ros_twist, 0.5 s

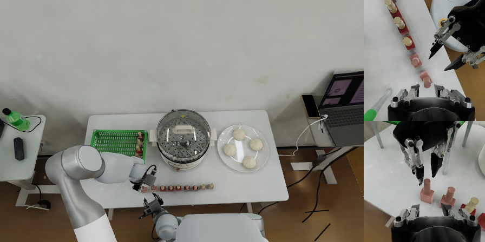R 339 185 71, 59 35 -73, 50 -87 -1, 44. L 386 220 95, 0 1 -100, -91 42 0, 34. Camera 76 37 1348, 49 -3 -87, -3 -100 1

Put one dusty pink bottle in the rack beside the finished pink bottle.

right_twist: {linear: {x: -0.008, y: -0.050, z: 0.022}, angular: {x: -0.02, y: 0.03, z: 0.16}}
right_gripper: {position: 0.044}
left_twist: {linear: {x: -0.001, y: 0.002, z: 0.009}, angular: {x: 0.00, y: 0.01, z: 0.26}}
left_gripper: {position: 0.034}
